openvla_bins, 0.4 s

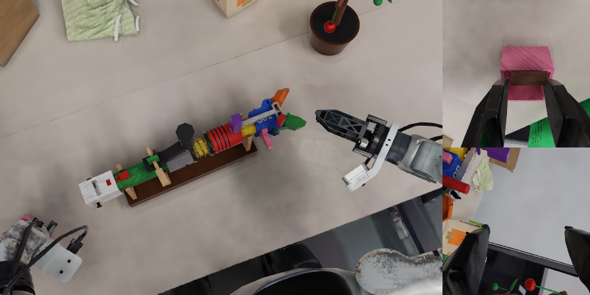R 161 -49 776, -89 -39 22, -22 -4 -97, 64. L -330 165 877, -26 12 96, -55 80 -25, 27. Camera 940, 0 -30 -96

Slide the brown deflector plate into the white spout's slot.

128 128 128 128 128 128 206 143 127 95 129 127 127 0
